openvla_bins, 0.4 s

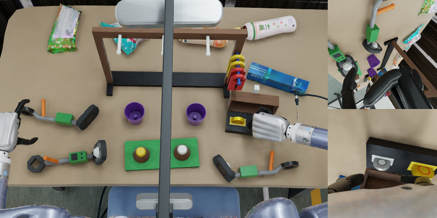R 316 39 1282, 14 -8 99, -99 5 14, 59, tips -14 82 141, -25 127 153, -27 73 96, -43 81 86, -57 79 69. L -384 36 1171, 64 -23 73, -15 -97 -18, 99, tips 29 60 145, 40 150 147, 37 72 86, 53 78 76, 67 77 62. Camera 1278, 0 -38 -93

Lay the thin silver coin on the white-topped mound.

130 134 134 114 119 156 142 128 128 128 128 128 128 128 128 128 128 128 128 128 128 128 128 128 128 128 128 128 255 128 128 128 128 128 128 128 128 128 128 128 128 128 128 128
